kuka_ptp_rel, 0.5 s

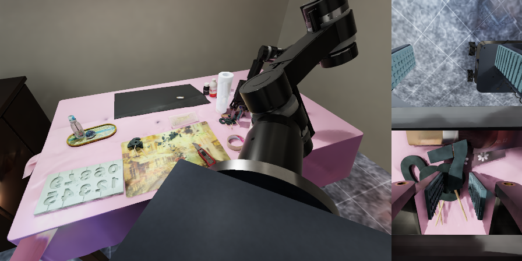R joints -35 -29 -62 132 71 -4, 225 -883 34, 18 7 -98, -86 -47 -20, 30. L joints -21 6 -112 80 -108 151, 367 432 181, 0 1 -100, -1 -100 -1, 84. Torso joints 135. Base. Head -65 40. Camera 72 -51 642, 32 -68 -65, -91 -42 -1

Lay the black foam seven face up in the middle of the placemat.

R: PTP_REL {A1 0.25, A2 0.63, A3 0.45, A4 -0.18, A5 0.43, A6 0.00}
R: GRIP(20.7)
